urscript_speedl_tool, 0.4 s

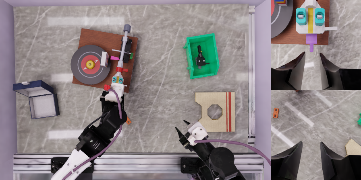R 168 668 -136, -53 57 63, 76 1 64, 37. L -83 732 -28, 11 68 72, 99 0 -15, 29. Camera 856, -1 100 0, 100 1 0

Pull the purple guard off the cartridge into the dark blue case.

speedl(in_tool([0.000, 0.000, 0.000, 0.00, 0.00, 0.00]), a=5) # right
rq_move(143) # right
speedl(in_tool([0.011, 0.004, 0.015, 0.00, 0.00, 0.00]), a=5) # left
rq_move(169) # left
